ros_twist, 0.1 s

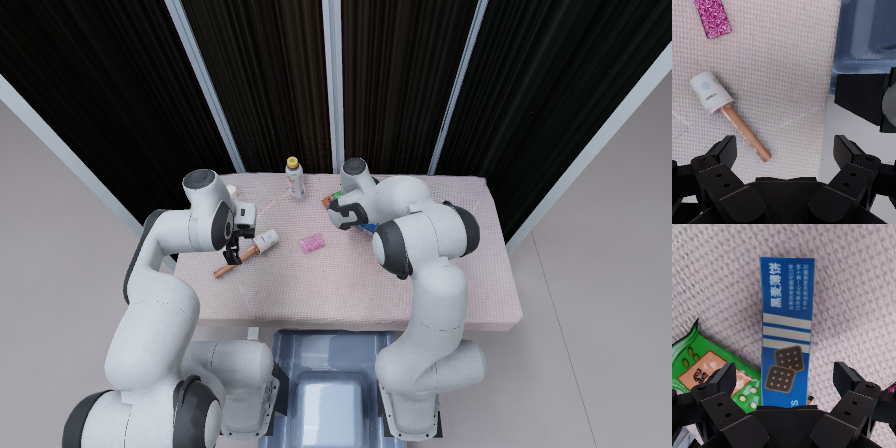R 592 -89 87, 15 -3 -99, -84 52 -14, 85. L 330 256 299, -1 -3 -100, -100 -5 1, 85. Camera -160 -48 1256, 51 2 -86, 1 -100 -2

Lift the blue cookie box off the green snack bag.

right_twist: {linear: {x: -0.002, y: 0.002, z: 0.004}, angular: {x: 0.00, y: 0.00, z: 0.00}}
right_gripper: {position: 0.085}
left_twist: {linear: {x: 0.000, y: 0.000, z: 0.000}, angular: {x: 0.00, y: 0.00, z: 0.00}}
left_gripper: {position: 0.085}
